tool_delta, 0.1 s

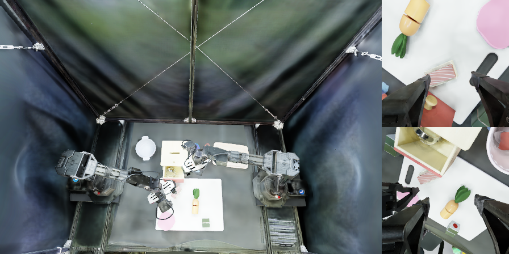R 24 1055 260, -29 95 -13, 84 32 44, 57. L -80 1150 150, 42 89 -18, -81 27 -52, 58. Camera 1236, 2 90 44, 100 -2 0

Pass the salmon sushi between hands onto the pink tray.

R489498496497495510499 L503489498496495520499
